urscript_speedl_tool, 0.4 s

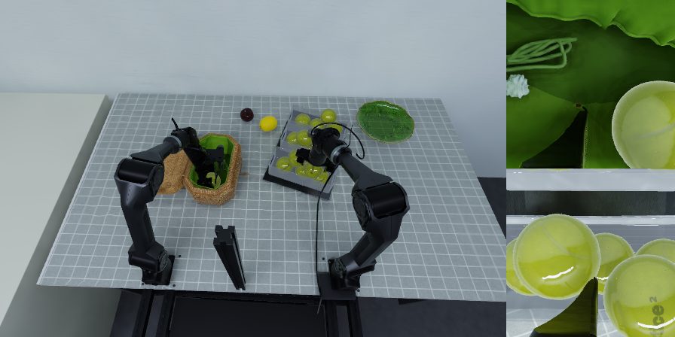R 216 820 509, 8 98 21, 93 0 -36, 76. L -167 889 491, 27 94 -21, 6 -23 -97, 84. Camera 934, -1 86 52, 100 1 0

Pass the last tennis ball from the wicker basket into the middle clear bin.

speedl(in_tool([0.012, -0.011, -0.062, 0.04, -0.01, 0.00]), a=5) # right
rq_move(55) # right
speedl(in_tool([0.000, 0.006, 0.000, -0.03, -0.01, 0.00]), a=5) # left
rq_move(178) # left
